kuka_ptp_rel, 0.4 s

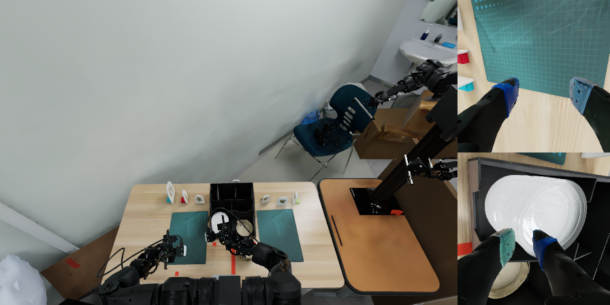R joints 37 7 -72 70 -11 23 -44, 347 52 107, 55 26 -79, 80 12 59, 16. L joints -8 -80 49 96 2 -21 0, 254 270 136, 45 -26 -85, -88 3 -47, 49. Camera -96 -10 1241, 65 1 -76, -1 -100 -2

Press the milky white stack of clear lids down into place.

R: PTP_REL {A1 3.34, A2 -1.79, A3 1.90, A4 -1.78, A5 1.80, A6 3.19, A7 -0.65}
R: GRIP(16.7)
L: GRIP(49.8)
